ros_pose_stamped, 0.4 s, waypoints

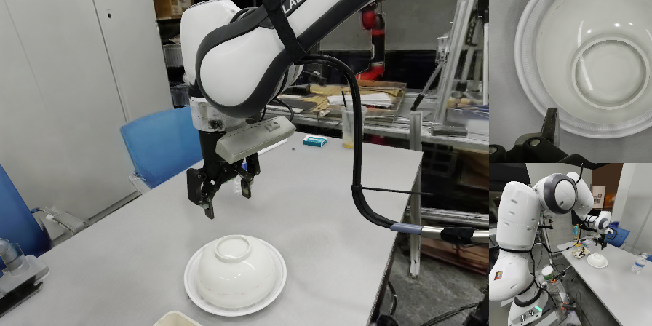R 659 50 193, 0 0 -100, 26 97 0, 88. Camera 361 412 519, 51 -73 -45, -84 -55 -7
pose: {position: {x: 0.6593, y: 0.0504, z: 0.1934}, orientation: {x: -0.130, y: -0.991, z: -0.001, w: 0.002}}
gripper: {position: 0.0876}

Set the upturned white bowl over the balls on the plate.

pose: {position: {x: 0.6608, y: 0.0504, z: 0.1919}, orientation: {x: -0.130, y: -0.991, z: -0.002, w: 0.003}}
